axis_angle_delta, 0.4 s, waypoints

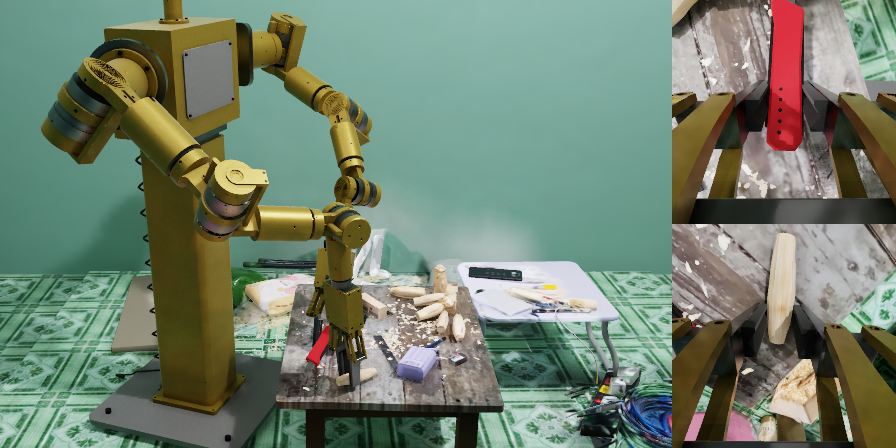R 465 -231 319, 6 7 -100, 83 -56 1, 26. L 362 -108 314, 2 -43 -90, -100 -4 0, 30. Camera 930 -1618 1207, -32 88 -34, 94 34 0

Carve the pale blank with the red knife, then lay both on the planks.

right position: -0.1 0.1 -0.1; rotation: 0.31 0.10 0.95 0.1; gripper: 5.0
left position: -0.1 0.0 -0.1; rotation: 0.40 0.88 -0.27 0.1; gripper: 5.5
